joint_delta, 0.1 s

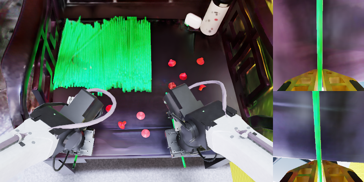R joints 26 73 35 -50 2 17, 163 -156 33, 3 -1 -100, 15 -99 2, 4. L joints -35 77 34 -40 -4 -26, 179 121 21, 14 -2 -99, -15 -99 -1, 4. Camera 8 7 726, 42 -6 -91, -2 -100 6

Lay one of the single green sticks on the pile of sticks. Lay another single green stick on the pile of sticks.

R464456595396497449496 L498476542439500502496
